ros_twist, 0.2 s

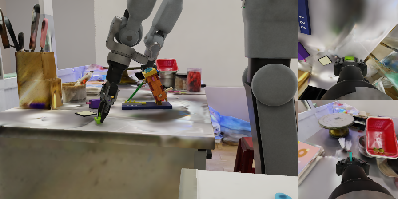R 553 -537 55, 22 -61 -76, -94 -33 0, 13. L 561 266 17, 28 17 -95, -50 87 1, 50. Camera 256 1110 236, 17 -97 -18, -99 -17 0

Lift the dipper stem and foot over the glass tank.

right_twist: {linear: {x: 0.000, y: 0.000, z: 0.000}, angular: {x: 0.00, y: 0.00, z: 0.00}}
right_gripper: {position: 0.000}
left_twist: {linear: {x: 0.000, y: 0.000, z: 0.000}, angular: {x: 0.00, y: 0.00, z: -0.02}}
left_gripper: {position: 0.063}
